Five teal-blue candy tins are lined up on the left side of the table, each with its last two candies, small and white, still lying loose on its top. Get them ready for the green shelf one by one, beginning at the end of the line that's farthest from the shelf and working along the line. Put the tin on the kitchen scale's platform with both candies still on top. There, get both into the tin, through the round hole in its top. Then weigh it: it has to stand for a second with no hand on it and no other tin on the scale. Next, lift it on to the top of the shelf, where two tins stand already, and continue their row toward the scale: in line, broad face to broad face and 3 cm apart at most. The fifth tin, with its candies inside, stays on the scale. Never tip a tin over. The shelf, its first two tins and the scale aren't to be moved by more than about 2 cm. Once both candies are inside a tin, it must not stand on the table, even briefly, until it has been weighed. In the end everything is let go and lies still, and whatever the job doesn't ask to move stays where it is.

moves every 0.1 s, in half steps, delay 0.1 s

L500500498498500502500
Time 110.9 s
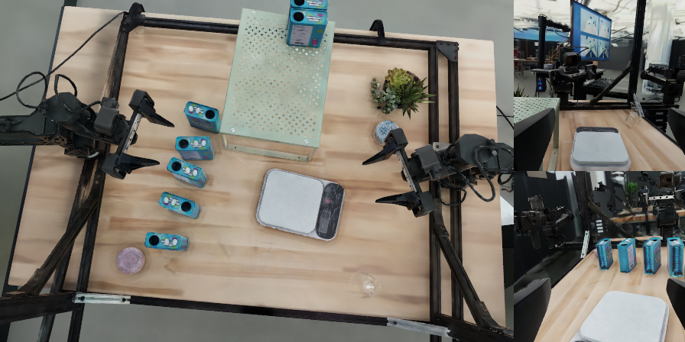C578 R564707287403501476476515596081 L459697307594485471470493405081

L503504492495504511500
L506508483490508521500
L508512475485510532500
L507518463484512540500
L508524457485510550500
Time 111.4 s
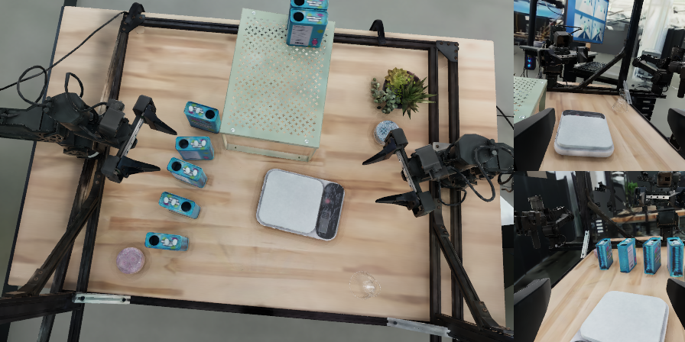C578 R564707287403501476476515596081 L460700302594501465466478408081

L505530449487510555500
L503534443492508559500
L496540438498508562500
L488540435506506560500
L482542433515502557500
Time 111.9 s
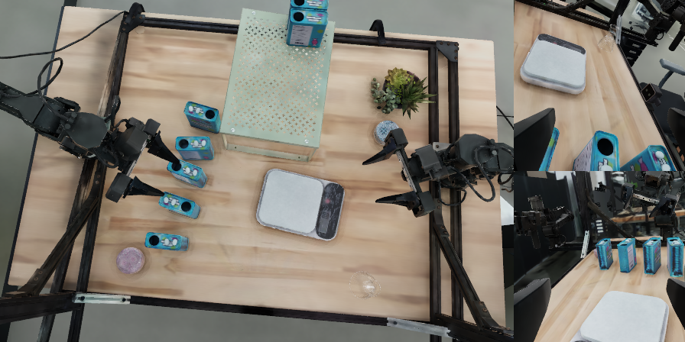C578 R564707287403501476476515596081 L460708289581541459475460412081

L475542432523500552500
L470538435528500543500
L466538439534500537500
L464532443535500527500
L463528449534500519500
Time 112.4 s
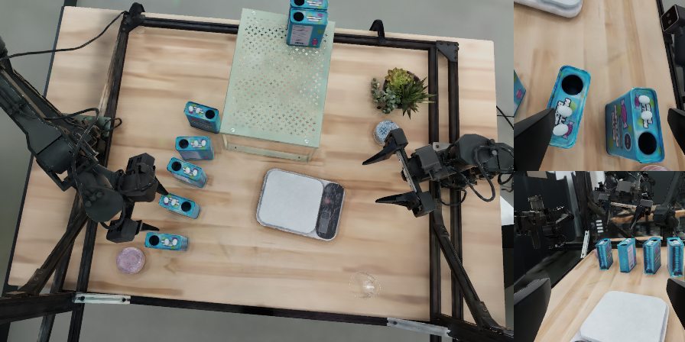C578 R564707287403501476476515596081 L452718273557578474489476404081

L464522455533502511500
L468516461531502507500
L473512468524502504500
L480510476518502500500
L487506485510502499500
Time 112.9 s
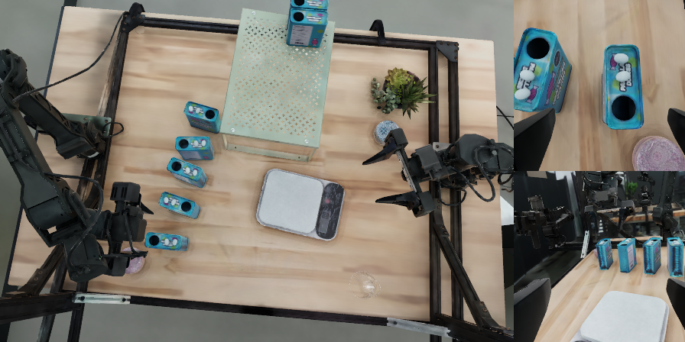C578 R564707287403501476476515596081 L444723263550586494488501401081

L495500494
hold
hold
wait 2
R500500496501502494465 L500500500500500500473
R499502494501504488465 L500500500500500500473
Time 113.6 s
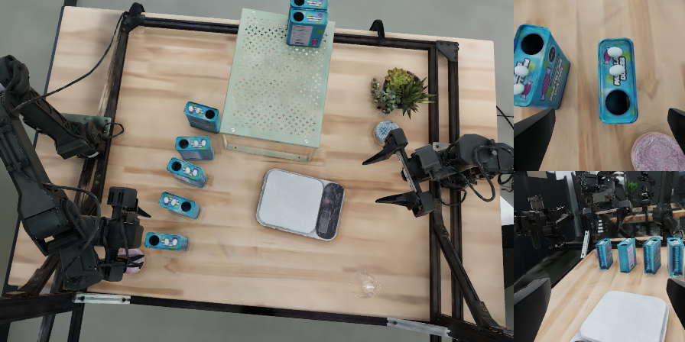C578 R564707287403501476476515596075 L443723262551586497487504401076

R499500490502504482477 L510502497500500500484
R497500488504506480494 L521504492
R497500486504506476500 L527504491
R499502486503508474500 L527502491
R499502486503508472500 L527504491
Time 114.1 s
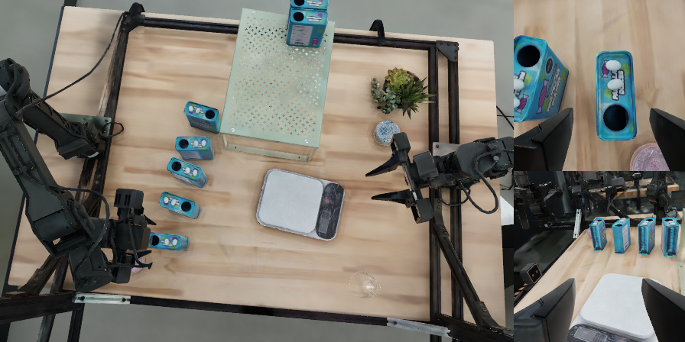C578 R564707284404521481484515598045 L448724261551586497488504401055

R499504486505508471500 L527504489
R497502488505508471500 L525506492
R499502486503508474500 L525506492
R499500486503508474500 L520516494
R498502484503508472500 L514522495
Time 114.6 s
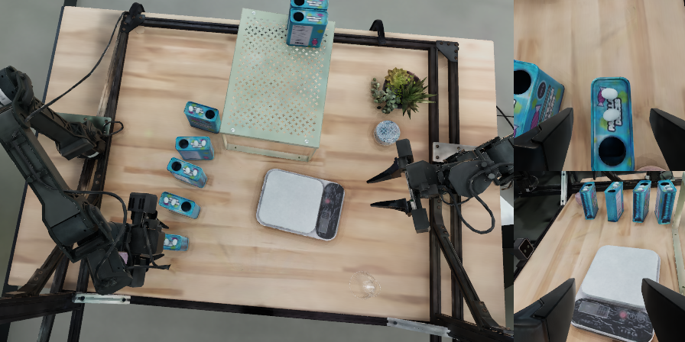C578 R564708280411544489494514599045 L455726259551586497488503401055

R496500484503508472500 L506528497
R498502484503508474500 L500530500
R499502486503508474500 L498530500
R499502488503508474500 L500528500
R499500490502504482500 L500520500
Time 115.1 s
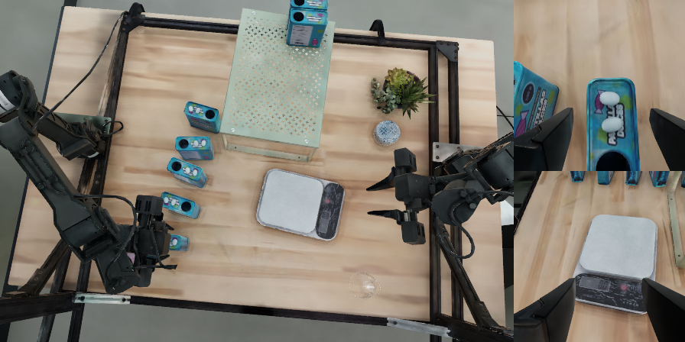C578 R563709277425566497504509599045 L455732259551586497487503401055

R499500490503504486500 L500518500
R499502490502504484500 L498520500
R501500490502504482500 L498520500
R499500494501502490500 L498512500
R499500492503504486500 L500506500500498500469
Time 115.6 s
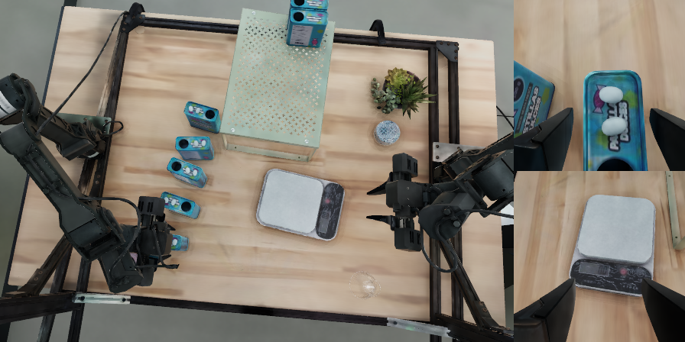C578 R563709275433574501508506599045 L455736259550586497487504401055

R499500488504506480500 L498504500500498500469
R499500490502504484500 L500500500500500500481
R501502490501504486500 L500502502500500500489
R499500490502504484500 L500500500500500500489
R499500490502504482500 L498502500502500500489
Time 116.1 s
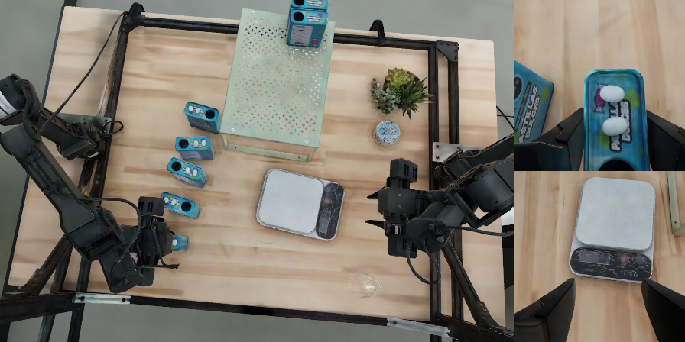C578 R563709272445584506513502599045 L455736259551586497488503401035

R499500494501502490500
R501500494501504490500
R501500494501504486500
R499500492502504484500
R499500492503504488500 L500496500
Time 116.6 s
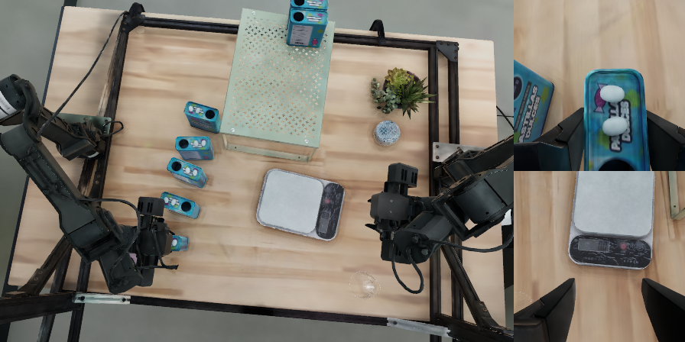C578 R563709271455589508516499599045 L455736259551586497488504401035

R501500494501504490500 L500492500
R501500494501504490500 L500490500
L502490500
L502488498
L502488498
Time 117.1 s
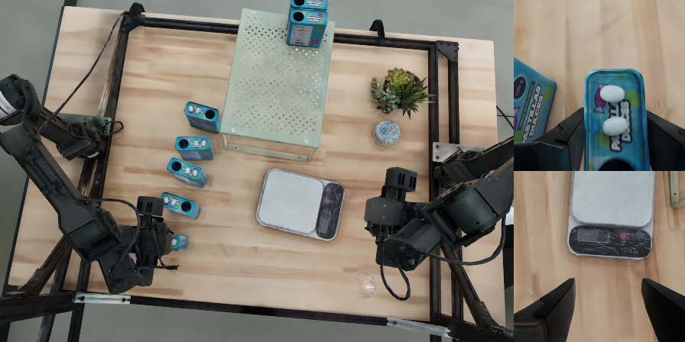C578 R563709269462592511518496598045 L455735259550586498488505401035

L500490500
L500494500
L502496500
L502496500
L502496500
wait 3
L512498499
L522498498500502500490
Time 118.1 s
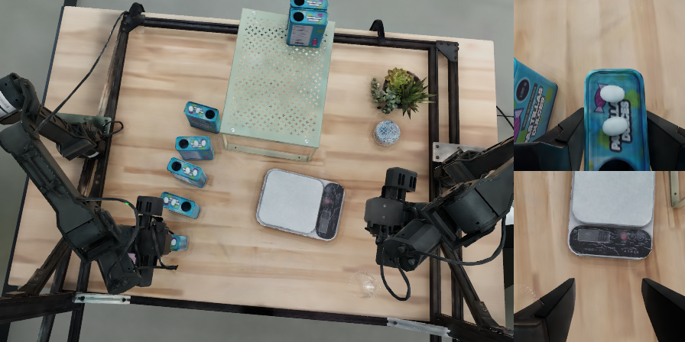C578 R563709269462592511518496598045 L455734259550586498488504401035

L528500495
L528500495
L528500495
L528500495500502500490
L530500495
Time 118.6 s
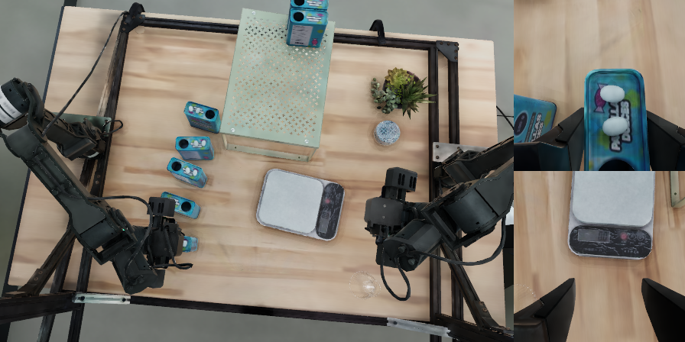C578 R563709269462592511518496598045 L463734258550586497487504401035

L530500495
L528500497
L528500497500502500490
L528500499
L528500499500502498490
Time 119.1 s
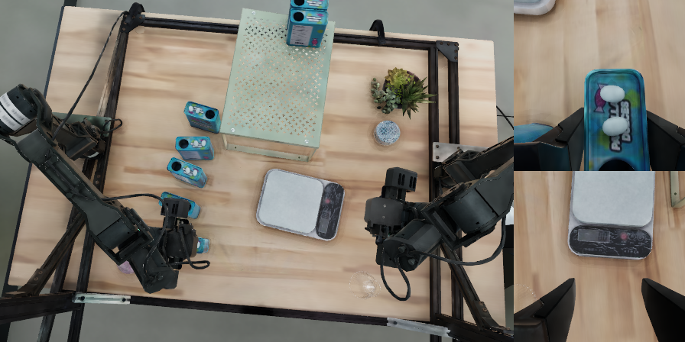C578 R563709269462592511518496598045 L469734257550587496486503401035

L528500501
L528500503500502500490
L529500505
L527500507
L527498507500502500490
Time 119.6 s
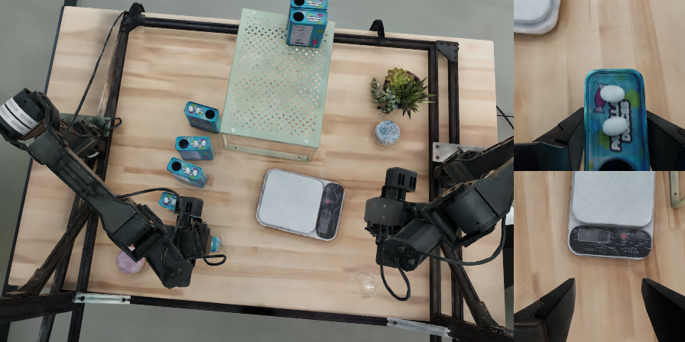C578 R563709269462592511518496598045 L476734258550586495485503401035

L527498509
L527496509500502498490
L527496507
L527492507
L525490508500502500490
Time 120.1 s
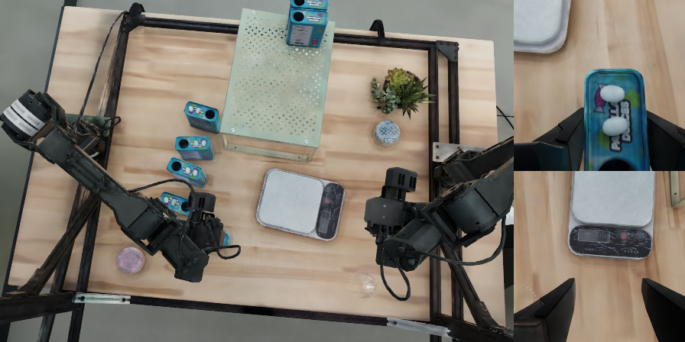C578 R563709269462592511518496598045 L483733260550586494484503401035

L525488510
L525486508500504500490
L527484507
L527482509
L527484509
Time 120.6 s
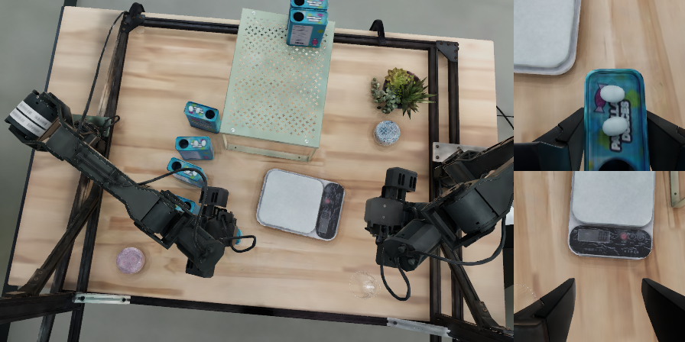C578 R563709269462592511518496598045 L490729263550586493482502402035

L525488510
L525490508
L525490508
L527494509
L527496509
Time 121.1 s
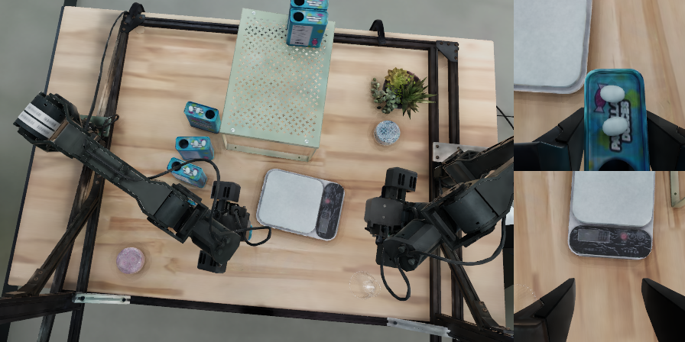C578 R563709269462592511518496598045 L496727265550586493482502402035

L527496509
L527498509
L527500509
L527500507
L527498509
